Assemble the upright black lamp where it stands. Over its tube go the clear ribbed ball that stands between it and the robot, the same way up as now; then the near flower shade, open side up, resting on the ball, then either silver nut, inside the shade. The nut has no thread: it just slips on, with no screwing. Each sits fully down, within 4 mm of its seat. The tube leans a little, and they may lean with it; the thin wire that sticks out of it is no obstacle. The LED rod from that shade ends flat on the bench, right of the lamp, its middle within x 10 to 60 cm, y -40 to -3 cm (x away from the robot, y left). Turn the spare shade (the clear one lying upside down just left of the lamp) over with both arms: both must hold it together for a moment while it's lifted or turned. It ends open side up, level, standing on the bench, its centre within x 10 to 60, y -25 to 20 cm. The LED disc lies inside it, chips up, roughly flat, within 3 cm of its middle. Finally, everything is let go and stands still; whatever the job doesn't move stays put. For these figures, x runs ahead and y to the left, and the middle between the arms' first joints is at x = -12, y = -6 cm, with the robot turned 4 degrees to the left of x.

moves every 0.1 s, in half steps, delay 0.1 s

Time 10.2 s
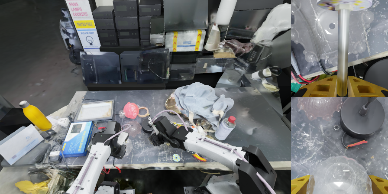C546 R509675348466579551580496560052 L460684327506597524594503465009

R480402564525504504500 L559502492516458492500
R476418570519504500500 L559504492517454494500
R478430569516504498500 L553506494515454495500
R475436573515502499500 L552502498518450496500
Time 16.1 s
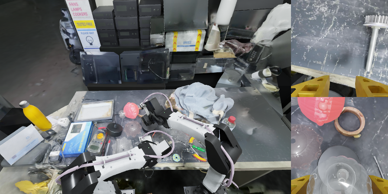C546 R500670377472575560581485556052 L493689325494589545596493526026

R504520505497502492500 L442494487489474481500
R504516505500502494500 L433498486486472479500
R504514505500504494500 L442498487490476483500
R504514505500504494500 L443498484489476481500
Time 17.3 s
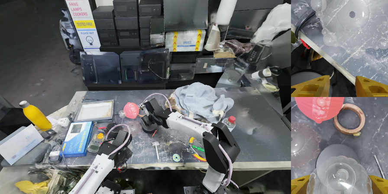C546 R500673377473576560581484556052 L460689322498596528567480572026

R501506504 L453478540492482477500
L474476541498494482500
R501494504 L480476539502494482500
R499492504 L482476538505492483500
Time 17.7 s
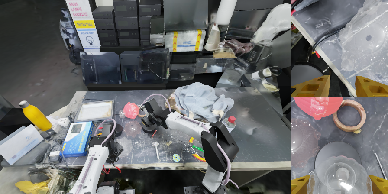C546 R501674377475577559581484556052 L452689325503598519555482582026

R499492503 L484476538505494485500
R497492503 L489478534507496489500
R497492503 L490476531507498491500
R497492503 L495480523506500494500
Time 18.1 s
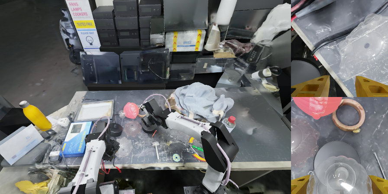C546 R501674377476577559581483556052 L449689328507598517549482585026

R497492503 L502486516506502494500
R497492503 L505490509505504496500
R497492503 L506494504503504497500
R498494501 L507498502502504495500
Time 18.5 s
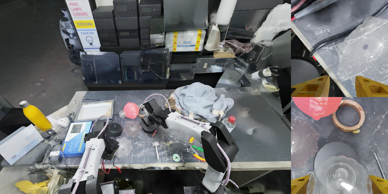C546 R501674377475577559581483556052 L449689328508598517548482586026

L508502497501504496500
L508502497501504496500
L508500497
L506498500
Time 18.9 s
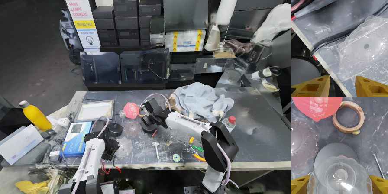C546 R500673377475577559581483556052 L449690328508598516548482586026

L506498500
L506498500
L506498500
L506498500
L504498501
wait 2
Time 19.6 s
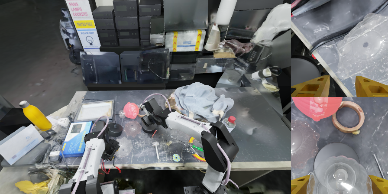C546 R500673377475577559581483556052 L449690328510598516549481585026

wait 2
R501502502 L500502500
R501504502499502498500 L501506502
R501510504 L501516504
R503514508501502496500 L500524506
